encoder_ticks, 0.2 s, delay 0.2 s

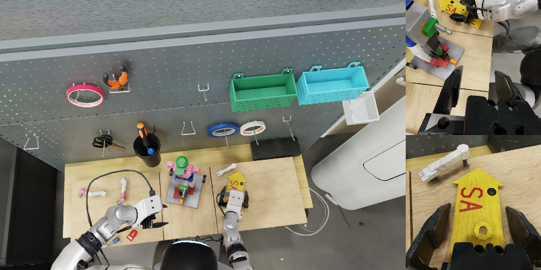R joints -15 4 10 46 12 -13 -18, 318 -127 49, 86 -13 -49, -16 -99 -1, 76. L joints -2 84 -12 -34 -41 21 -45, 185 114 220, 15 -70 -70, -98 -20 -1, 46. Camera 75 -10 1257, 36 2 -93, 8 -100 1
1875,2095,2161,2567,2182,1899,1847,76,2029,3001,1910,1660,1582,2291,1537,46

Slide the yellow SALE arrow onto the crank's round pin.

1876,2096,2160,2564,2186,1901,1850,72,2029,3001,1910,1660,1582,2291,1537,47
